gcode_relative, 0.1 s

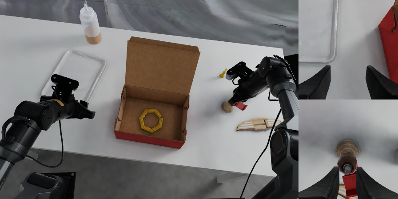R 402 -298 104, 5 5 -100, 71 -71 0, 21. L 256 250 173, 52 -9 -85, -18 -98 0, 47. Camera -2 14 851, 42 2 -91, 14 -99 5

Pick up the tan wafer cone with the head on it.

T1 G91 G1 X-0.1 Y0.0 Z0.3 A0.0 B0.0 C0.0 S20.1
T2 G91 G1 X0.0 Y0.0 Z0.0 A0.0 B0.0 C0.0 S47.4
